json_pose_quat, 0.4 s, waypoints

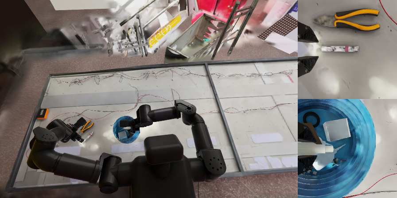R 345 186 70, 16 37 -92, 99 -2 17, 26. L 278 576 55, 0 0 -100, -67 -75 0, 28. Camera -21 60 1229, 48 -3 -88, -5 -100 1
{"right": {"position": [0.345, 0.186, 0.070], "rotation": [0.074, -0.687, -0.697, -0.192], "gripper": 0.026}, "left": {"position": [0.278, 0.576, 0.055], "rotation": [0.001, -0.934, 0.356, -0.002], "gripper": 0.028}}

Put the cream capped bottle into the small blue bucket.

{"right": {"position": [0.341, 0.188, 0.055], "rotation": [0.079, -0.688, -0.696, -0.189], "gripper": 0.000}, "left": {"position": [0.278, 0.577, 0.055], "rotation": [0.002, -0.934, 0.357, -0.001]}}
